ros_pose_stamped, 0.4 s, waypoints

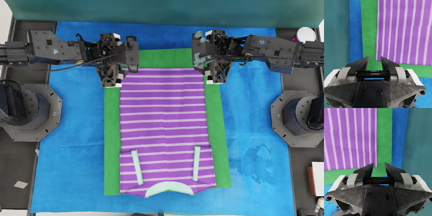R 152 -98 147, 21 43 -88, 97 6 26, 35. L 138 139 145, 26 -41 -88, -97 -5 -26, 36. Camera -157 33 816, 23 -2 -97, 2 -100 2
right_pose: {position: {x: 0.1521, y: -0.0983, z: 0.1472}, orientation: {x: -0.645, y: -0.724, z: -0.236, w: 0.066}}
right_gripper: {position: 0.0350}
left_pose: {position: {x: 0.1379, y: 0.1386, z: 0.1445}, orientation: {x: 0.685, y: -0.686, z: 0.241, w: 0.055}}
left_gripper: {position: 0.0356}

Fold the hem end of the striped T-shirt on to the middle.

right_pose: {position: {x: 0.1525, y: -0.0877, z: 0.1031}, orientation: {x: -0.648, y: -0.722, z: -0.232, w: 0.069}}
right_gripper: {position: 0.0362}
left_pose: {position: {x: 0.1442, y: 0.1265, z: 0.1048}, orientation: {x: 0.666, y: -0.703, z: 0.242, w: 0.063}}
left_gripper: {position: 0.0368}
